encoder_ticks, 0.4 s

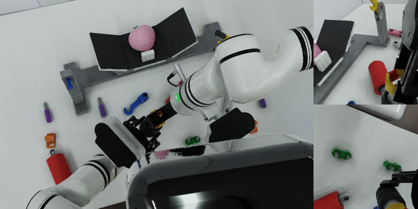R joints 63 92 -143 -106 -123 -68 73, 287 -1 145, 18 30 -94, -37 90 22, 36. L joints 6 -107 137 100 155 25 -152, 289 24 76, 51 -58 -63, -84 -51 -21, 43. Camera 16 71 922, 36 -9 -93, -24 -97 0
2764,3089,420,843,647,1279,2880,36,2116,836,3610,3190,3810,2337,313,43

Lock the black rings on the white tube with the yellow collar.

2758,3104,404,844,612,1284,2894,0,2116,836,3610,3190,3810,2337,313,0
